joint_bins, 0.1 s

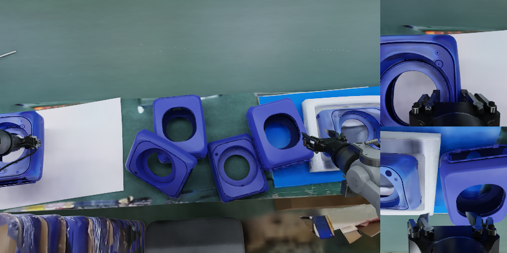R joints -59 -44 3 125 -54 11 -7, 442 -392 143, 61 2 -79, -6 100 -2, 72. L joints 86 55 -10 -93 -137 36 15, 459 496 115, 24 0 -97, 6 -100 1, 34. Camera 182 14 1045, 32 -2 -95, -5 -100 0

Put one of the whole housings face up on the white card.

130 127 126 129 121 127 132 213 135 133 132 128 121 121 130 0
